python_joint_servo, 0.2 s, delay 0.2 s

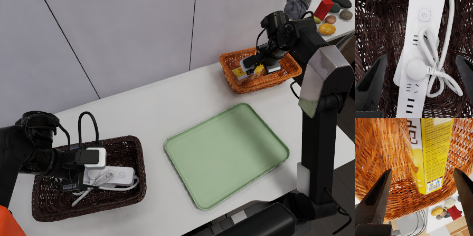R joints -12 132 -133 64 -8 -99, 477 -452 107, 37 -23 -90, 92 -4 39, 70. L joints -10 112 -105 78 -23 99, 305 208 130, -3 -39 -92, -95 30 -10, 81. Camera 80 68 666, 47 -20 -86, -39 -92 0
right.servo_j([-0.209, 2.311, -2.317, 1.113, -0.133, -1.723])
right.gripper.move(0.070)
left.servo_j([-0.179, 1.948, -1.836, 1.360, -0.404, 1.722])
left.gripper.move(0.081)

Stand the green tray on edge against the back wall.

right.servo_j([-0.227, 2.177, -2.260, 1.195, -0.086, -1.502])
left.servo_j([-0.327, 1.909, -1.843, 1.332, -0.352, 1.273])
left.gripper.move(0.082)
